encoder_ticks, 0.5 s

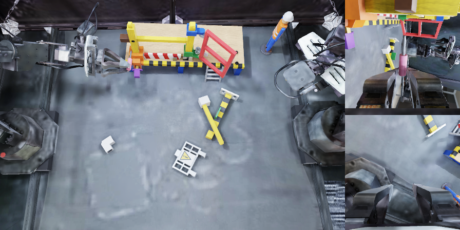R joints -34 -37 37 0 88 -61, 94 -326 212, 1 1 -100, 89 46 1, 32. L joints 59 0 56 -106 60 53, 178 140 153, -4 -96 -27, 3 -27 96, 11. Camera -177 20 787, 31 -1 -95, -3 -100 0
1663,1632,2466,2050,3054,1358,32,2714,2047,2684,844,2729,2650,11

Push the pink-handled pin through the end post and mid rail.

1663,1632,2466,2050,3054,1358,32,2731,2075,2643,859,2748,2659,0
